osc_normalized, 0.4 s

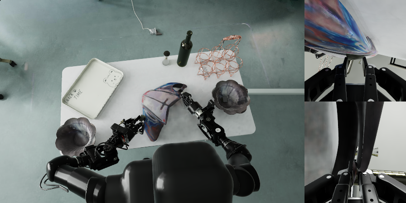R 478 -148 66, 86 47 -20, 19 6 98, 10. L 323 104 94, 69 -59 -42, 50 81 -31, 32. Camera 74 49 1166, 31 -1 -95, -8 -100 -1

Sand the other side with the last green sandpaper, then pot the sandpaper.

[0.000, 0.000, 0.000, 0.000, 0.000, 0.000, 1.00, 0.006, -0.026, -0.073, 0.000, 0.000, 0.000, 1.00]
